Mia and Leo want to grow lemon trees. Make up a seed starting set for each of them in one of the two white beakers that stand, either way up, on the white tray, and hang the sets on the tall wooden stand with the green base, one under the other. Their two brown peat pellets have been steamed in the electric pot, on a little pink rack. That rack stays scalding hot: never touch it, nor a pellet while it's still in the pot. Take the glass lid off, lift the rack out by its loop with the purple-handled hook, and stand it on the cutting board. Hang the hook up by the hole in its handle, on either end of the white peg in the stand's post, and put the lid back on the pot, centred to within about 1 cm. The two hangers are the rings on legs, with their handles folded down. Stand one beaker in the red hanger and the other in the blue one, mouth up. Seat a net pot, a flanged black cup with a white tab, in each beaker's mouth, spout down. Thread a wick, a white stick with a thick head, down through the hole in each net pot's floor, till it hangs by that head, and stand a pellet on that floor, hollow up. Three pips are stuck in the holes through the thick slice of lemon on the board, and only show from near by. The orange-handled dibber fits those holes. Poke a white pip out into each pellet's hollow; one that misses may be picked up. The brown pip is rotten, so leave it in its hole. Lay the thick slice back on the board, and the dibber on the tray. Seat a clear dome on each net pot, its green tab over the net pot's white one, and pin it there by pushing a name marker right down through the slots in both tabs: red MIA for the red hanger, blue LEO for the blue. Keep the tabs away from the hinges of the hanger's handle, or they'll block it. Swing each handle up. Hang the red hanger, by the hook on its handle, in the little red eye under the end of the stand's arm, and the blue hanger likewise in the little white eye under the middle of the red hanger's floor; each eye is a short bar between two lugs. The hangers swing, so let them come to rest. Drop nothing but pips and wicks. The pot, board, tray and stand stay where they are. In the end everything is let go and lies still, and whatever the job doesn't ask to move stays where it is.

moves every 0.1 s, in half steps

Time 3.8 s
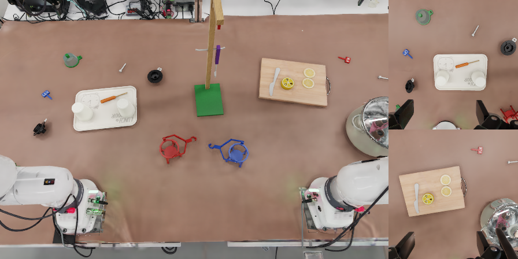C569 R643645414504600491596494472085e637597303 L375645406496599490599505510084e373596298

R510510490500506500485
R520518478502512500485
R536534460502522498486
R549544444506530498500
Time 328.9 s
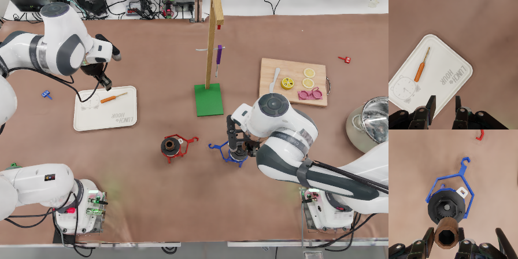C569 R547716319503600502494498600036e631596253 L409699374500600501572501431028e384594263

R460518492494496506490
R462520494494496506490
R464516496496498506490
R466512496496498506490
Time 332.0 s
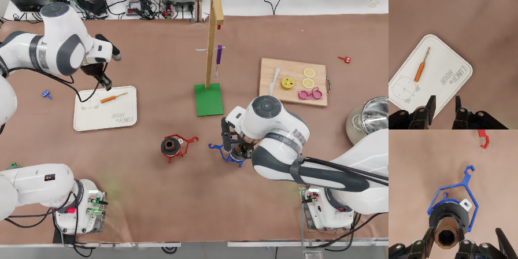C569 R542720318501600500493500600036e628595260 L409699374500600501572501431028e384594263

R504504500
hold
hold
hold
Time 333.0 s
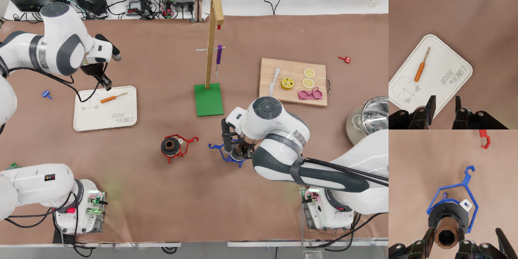C569 R542721318500600501491499600036e629595260 L409699374500600501572501431028e384594263

R500508500
R500512498
R500514498
R498516498
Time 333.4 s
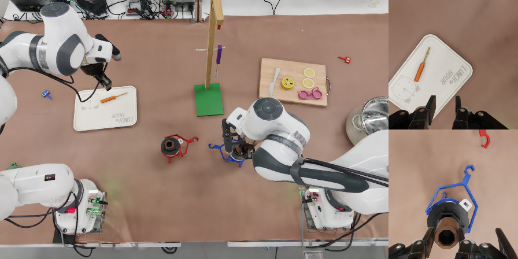C569 R543722318500600501491499600036e628595260 L409699374500600501572501431028e384594263

R498518498
R496516498
R496514498
R494512498
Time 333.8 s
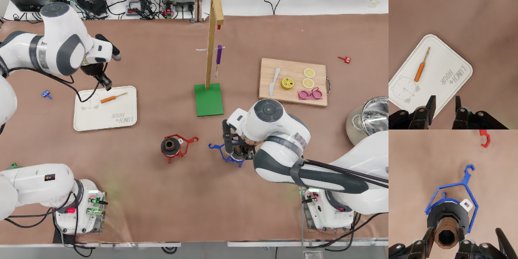C569 R543723318500600502491498600036e628595260 L409699374500600501572501431028e384594263

R494510498
R494510498
R494510498
R494510498
R496510498
R496506500
R496502502
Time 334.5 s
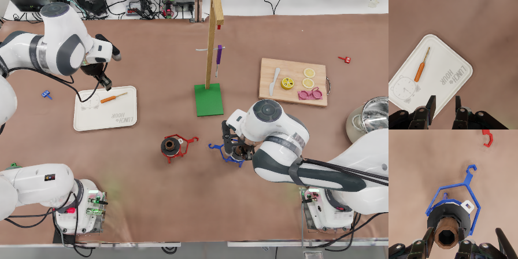C569 R543724317500600500491500600036e628595262 L409699374500600501572501431028e384594263

R496498502
R496496504
R496494502
R498496502
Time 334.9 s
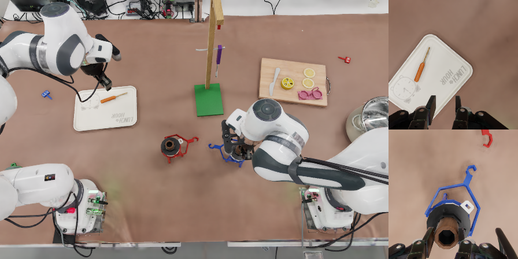C569 R543724318499600500491500600036e627594262 L409699374500600501572501431028e384594263

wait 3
R500504498
R500510498
R500512498
R500518500
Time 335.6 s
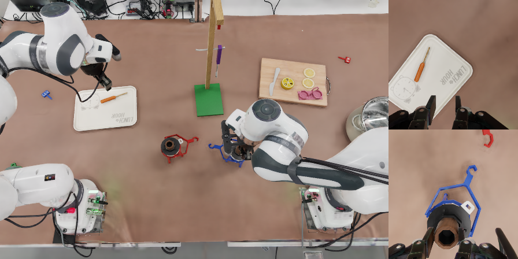C569 R543725317500600500491500600036e627594263 L409699374500600501572501431028e384594263

R500520502
R500520502
R500516502
R502510502
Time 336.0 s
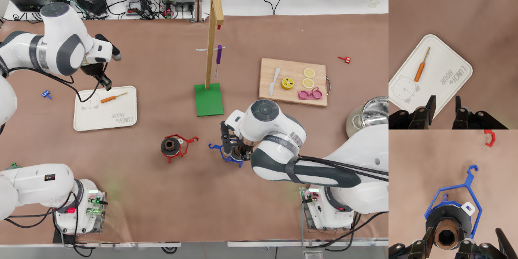C569 R542727317500600499491501600036e626594265 L409699374500600501572501431028e384594263

R502508502
R502504502
R502504502
R502504502
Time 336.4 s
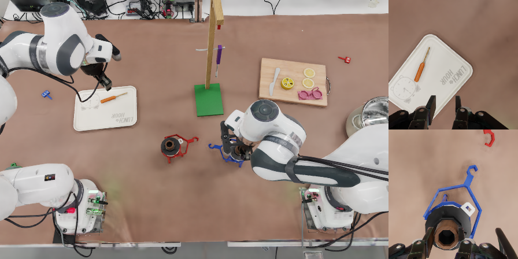C569 R542727317500600500491500600036e626594265 L409699374500600501572501431028e384594263

R504504500
R504504500
R504504500
hold
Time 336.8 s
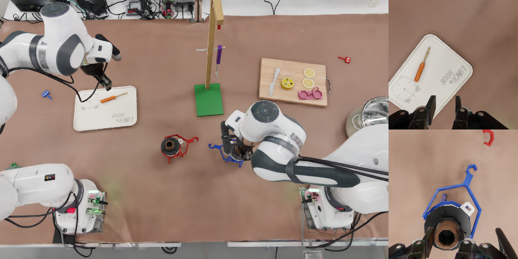C569 R542727318500600500491500600036e625594265 L409699374500600501572501431028e384594263

hold
hold
hold
R500498498500500500515 L496482502502502496512
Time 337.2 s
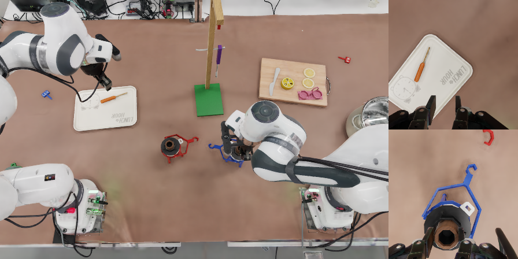C569 R543728318500600500491500600036e625594265 L409699374500600501572501431028e384594263

R500498498500500500514 L494466504502504494512
R500488498500500500515 L484440508506508486512
R500476498500500500511 L478418508508512482500
R500472498 L482424500506510482500
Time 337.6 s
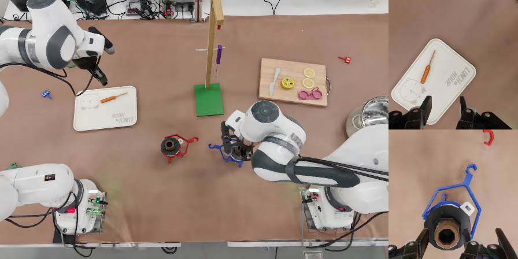C569 R542727318500600500491500600050e626594265 L405692378504600503570500429040e383594262

R500460498 L472432502508512478500
R502448498 L464444506510514474500
R504440496 L454452512510516472500
R504438494 L450486514512516472500
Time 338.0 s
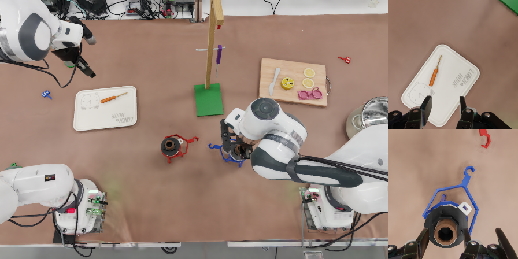C569 R542724318500600500492500600050e627594264 L396685381513599508566497425040e380594260

R506442492 L454518516512516472500
R506446492 L460546518514516472500
R506456490 L478548514510512478500
R504466500496498502528 L488566514510512478500
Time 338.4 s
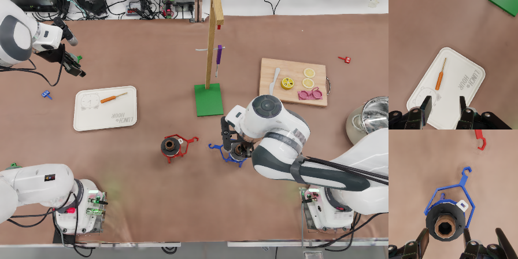C569 R542719319500600502492498600050e629595261 L387688384524596511561494421040e377594261

R500476510494496504528 L494576516512512478500
R498482520492494504528 L494588518514512476500
R496484516492492504516 L496574512512510482500
R492490530488490506500 L496578510512510482500
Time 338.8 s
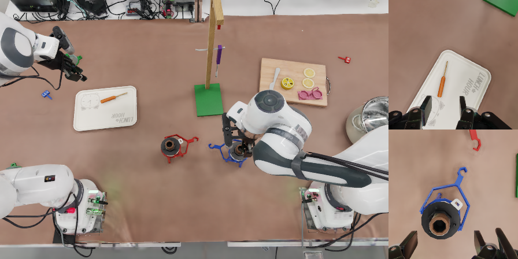C569 R542718322499600502492498600079e629595261 L384699386533593515556493417040e374593267

R488496544486488508500 L500580510514510480500
R485502558484486512500 L498588512516510478500
R484504552484488510500 L498574506512508482500
R485510562482486512500 L498580506512508484500
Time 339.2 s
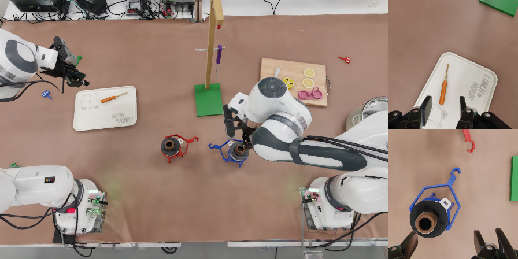C569 R543718329496600497488502599078e627594267 L382710387542589518551493414040e372593274

R487512572482484516500 L500582508514508484500
R489514586482482518500 L500592510516510482500
R489510570484486516500 L500578504512506486500
R493512572484486518500 L498582504512506486500
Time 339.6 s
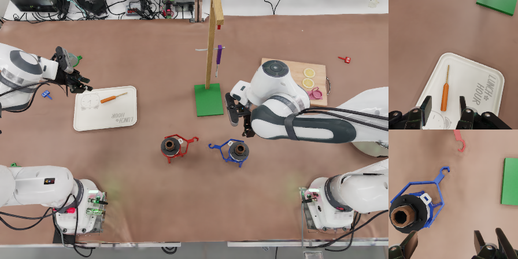C569 R544721341491599491481507598078e625593277 L381722388551584521547494412040e369593284

R495512572482486520500 L500584506514506486500
R501512582482484522500 L500590508516508484500
R499508568486486518500 L498578508512506490500
R503508570484486518500 L498574510512504490500
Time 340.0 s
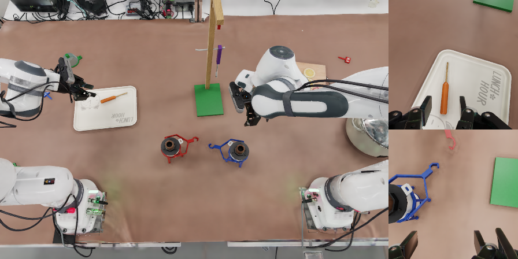C569 R547724352486598486475511596078e623594287 L380733388557579524543496410040e368595295

R507508568484484520500 L500566514512504490500
R513508576482482522500 L502566514514504488500
R511504562484486520500 L502552510510504488500
R515506564484486520500 L502544510508504488500
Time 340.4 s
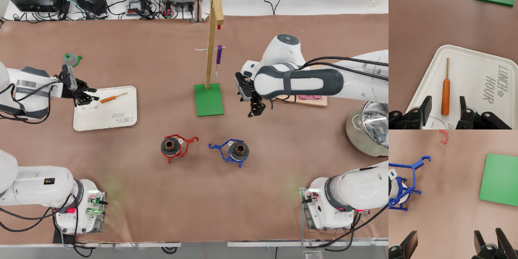C569 R551727363481596480469513594078e622596296 L380742388561575525540498408040e367598305

R517506564484486522500 L500536512508502490500
R521506570484484524500 L500534512510500490500
R515502560486486522500 L502526508508500492500
R519504562486486524500 L504518506506500492500
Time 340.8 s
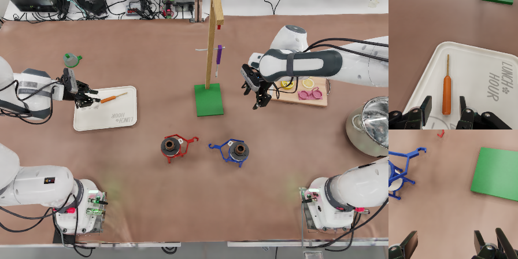C569 R557730372476594474463516592078e623599306 L380747389564573526538499408040e366601310

R521504564484484526500 L504508506506498494500
R527504570484484528500 L504500506506498496500
R519500560486486524500 L504498504506498496500
R521502562488488526500 L504498504504498496500
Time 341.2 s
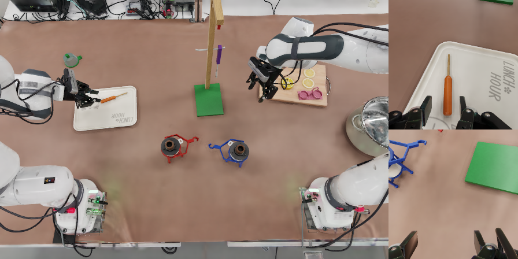C569 R564733382471590468457518589078e625603315 L380748390564572527538500408040e366602312

R523502564488486528500
R531502568488484530500
R523498558488488526500
R527500560488488528500
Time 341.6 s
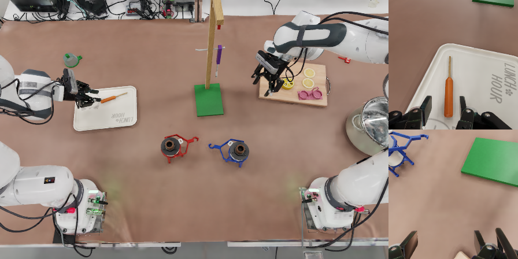C569 R571736390466586462451518585078e627608324 L380748390565571528539500408040e366602312

R531500562490486530500
R539502566490484532500
R529498558492488528500
R535498558492488528500
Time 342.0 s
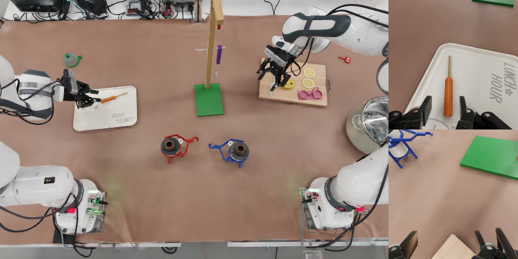C569 R579739398461581457446517582078e631614332 L380748390565571528539500408040e366602312

R539498558492486528500
R549500562490486530500
R541496554492488526500
R549500554494486528500
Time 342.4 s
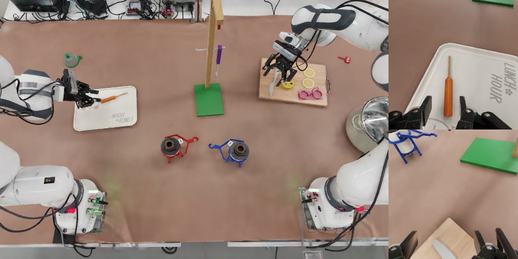C569 R586741405455576452442516580078e636622340 L380748390565571528539500408040e366602312

R555502553494484528500
R565502555494484530500
R554498547496486526500
R560498545496486528500
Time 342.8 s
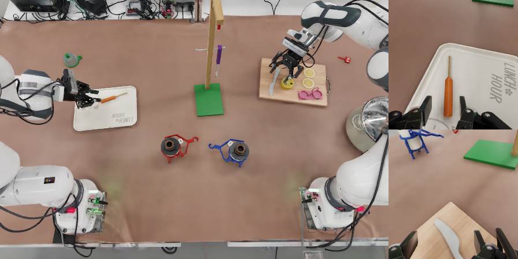C569 R596744411451569448437513577078e642632347 L380748390565571528539500408040e366602312

R566498541496486528500
R574496541496484530500
R560494537498488526500
R558494531498488526500
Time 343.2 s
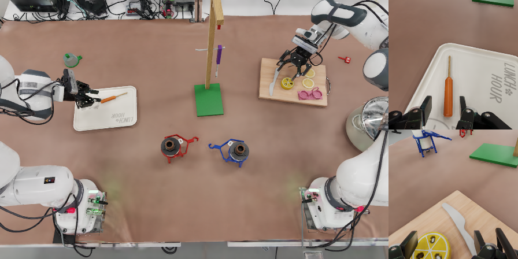C569 R607746415447563443434510574078e647642351 L380748390565571528539500408040e366602312

R550492524500488524500
R546488518500488522500
R540486516502490522500
R534484514502490520500
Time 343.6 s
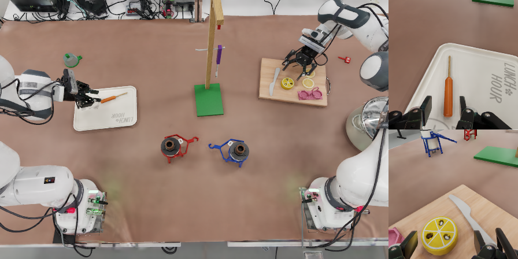C569 R614748417445559441431508572078e651650354 L380748390565571528539500408040e366602312

R528482510502490518500
R524482508502492518500
R520480508504492516500
R520480506504492516500
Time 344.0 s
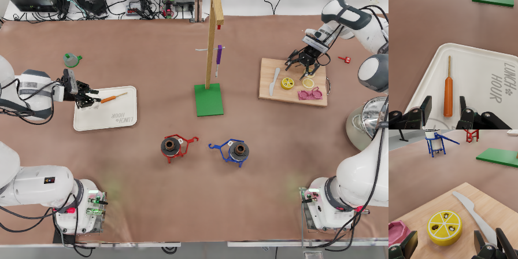C569 R617748418444557440430506571078e653655355 L380748390565571528539500408040e366602312

R520478506504492516500
R520478504502492516500
R514478504504492516500
R510480504504492514500
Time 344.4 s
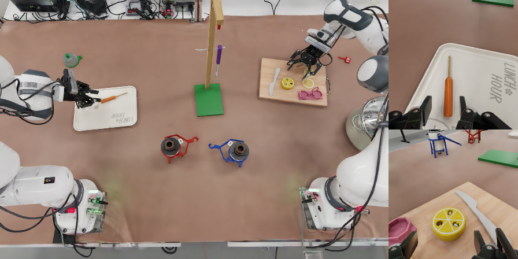C569 R620749418443555439430506571078e654657355 L380748390565571528539500408040e366602312

R504478504504494514500
R502476504504494512500
R502474504504494512500
R500474502504494512500
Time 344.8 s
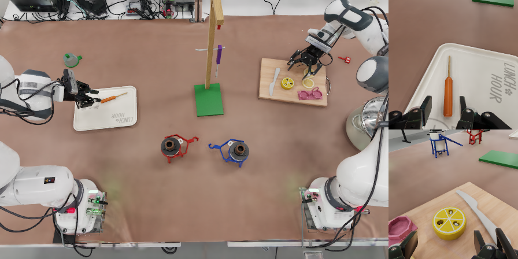C569 R620748418443555439429504570078e654658355 L380748390565571528539500408040e366602312

R500478504504496510500
R500486504502498508500
R500494502
hold
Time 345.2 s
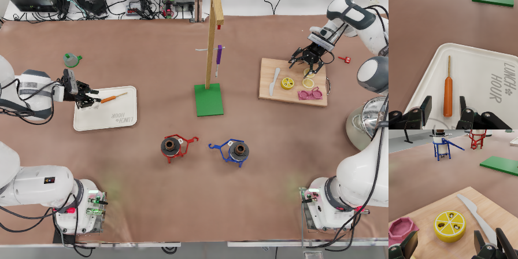C569 R620745418442553438427501569078e654659355 L380748390565571528539500408040e366602312

R496504500
R496502500
R496500500
R498498500
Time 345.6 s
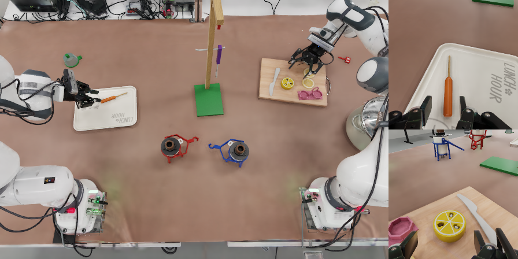C569 R620746418442553438427500569078e655659355 L380748390565571528539500408040e366602312

R498496500
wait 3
R490504492
R482510484
R472520474
R466526468
R472520470
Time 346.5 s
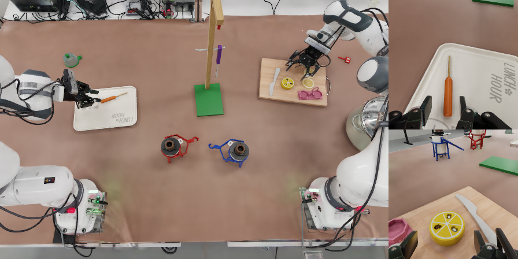C569 R617749416441552438428500569078e654659355 L380748390565571528539500408040e366602312

R476514470
R478510472
R484504478
R484506476
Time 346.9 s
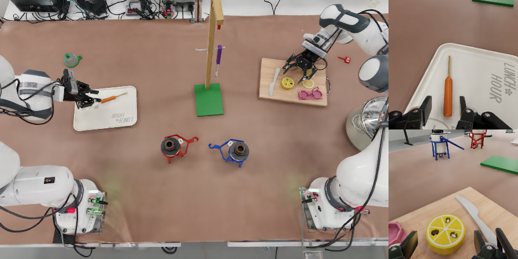C569 R614751414441552438427501569078e654656355 L380748390565571528539500408040e366602312

R486506478
R484508478
R484510478
R484510478
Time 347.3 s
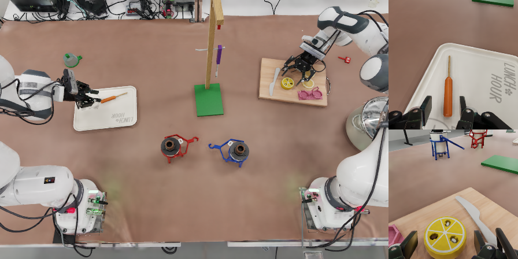C569 R613753412441552438427501569078e654654355 L380748390565571528539500408040e366602312

R484510478e506468490
R488506482e508470490
R492502484
R502500486
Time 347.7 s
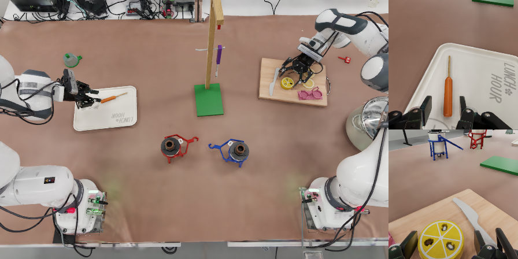C569 R610754411440551438428500569078e654654354 L380748390565571528539500408040e366602312

R508500486
R508500486502500494500
R508502486502500494500
R508500486
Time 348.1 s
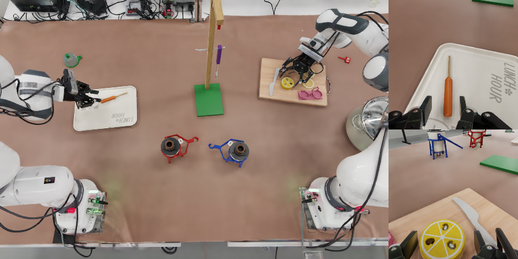C569 R611753411441552439428500569078e654652354 L380748390565571528539500408040e366602312

R504500486
R502502490
R500504494
R500504498
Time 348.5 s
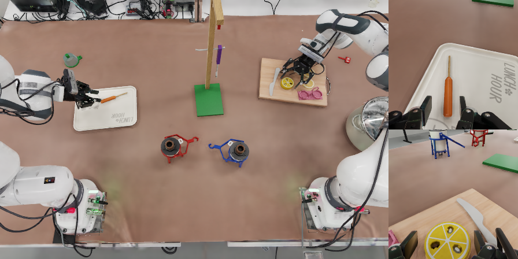C569 R611753409442553439428501569078e654650353 L380748390565571528539500408040e366602312

R500504502
R500502504
R500502506
R500502506
R500502504
R500502504
R500502504
R500502504
R500502504500500500460
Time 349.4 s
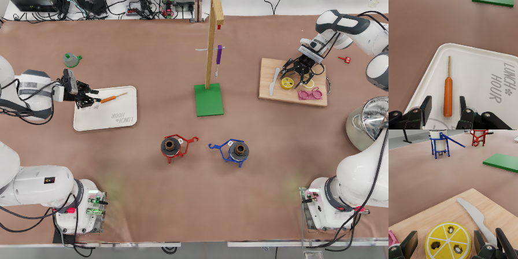C569 R611753409442553438428501569078e655650353 L380748390565571528539500408040e366602312

R500502504500500500460
R500502504500500500460
R498502504500500500460
R498502502500500500460
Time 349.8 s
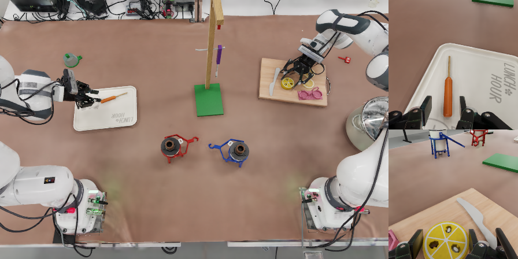C569 R611753409442553439428501569065e655650353 L380748390565571528539500408040e366602312

R498502502500500500460
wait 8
L508510504
L518520506
L528532512
L534542516
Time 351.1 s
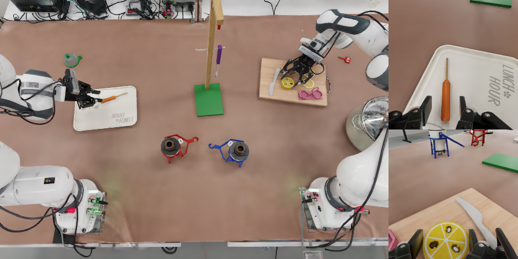C569 R611753409442553439428500569065e655650353 L383748390566570527538500407040e366602312

L524542518
L520548518
L514548522
L508542524
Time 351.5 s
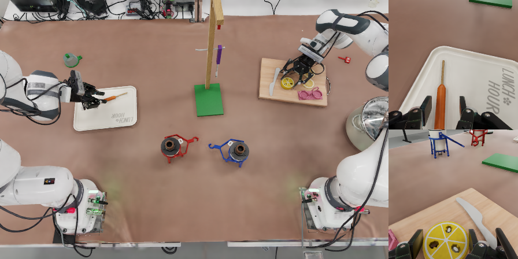C569 R611753409442553439428500569065e655650353 L387751389566571526538498408040e367603314

L508542528
L508542530
L510542532
L510544532
